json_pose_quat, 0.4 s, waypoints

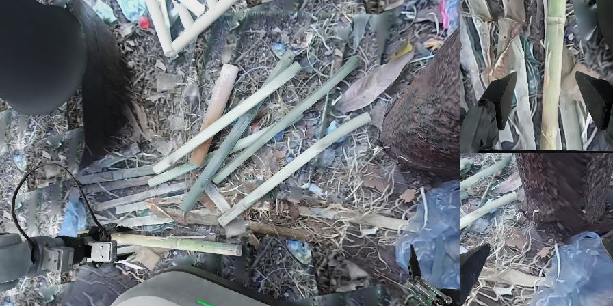R 292 -330 210, 76 23 -60, 27 -96 -3, 101. L 78 310 131, 6 -27 -96, -96 -28 2, 56. Camera 334 -112 851, 4 30 -95, 25 -92 -28
{"right": {"position": [0.292, -0.330, 0.210], "rotation": [0.072, -0.888, -0.117, -0.439], "gripper": 0.101}, "left": {"position": [0.078, 0.310, 0.131], "rotation": [0.091, 0.793, -0.593, 0.108], "gripper": 0.056}}

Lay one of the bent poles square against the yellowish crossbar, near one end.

{"left": {"position": [0.221, 0.256, 0.143], "rotation": [0.075, 0.853, -0.504, 0.116]}}
